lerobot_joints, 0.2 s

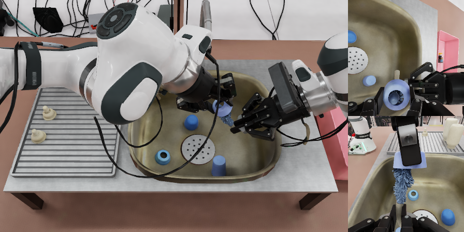R joints 35 -5 -6 -141 76 130 -122, 389 -142 252, -7 81 -58, 100 9 0, 12. L joints -39 13 -18 -110 -13 155 -51, 403 -96 326, 19 -55 -81, 5 -82 57, 44. Camera -1 7 873, 56 1 -83, 2 -100 0
{"right_j1.pos": 34.6, "right_j2.pos": -5.4, "right_j3.pos": -6.1, "right_j4.pos": -140.8, "right_j5.pos": 75.9, "right_j6.pos": 129.8, "right_j7.pos": -122.1, "right_grip.pos": 14, "left_j1.pos": -39.3, "left_j2.pos": 13.1, "left_j3.pos": -18.4, "left_j4.pos": -109.7, "left_j5.pos": -13.2, "left_j6.pos": 155.1, "left_j7.pos": -51.3, "left_grip.pos": 49}

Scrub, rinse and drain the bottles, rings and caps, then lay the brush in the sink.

{"right_j1.pos": 34.8, "right_j2.pos": -7.0, "right_j3.pos": -5.8, "right_j4.pos": -140.8, "right_j5.pos": 75.7, "right_j6.pos": 130.0, "right_j7.pos": -120.1, "right_grip.pos": 0, "left_j1.pos": -39.3, "left_j2.pos": 13.1, "left_j3.pos": -18.4, "left_j4.pos": -109.7, "left_j5.pos": -13.2, "left_j6.pos": 155.1, "left_j7.pos": -51.3, "left_grip.pos": 4}
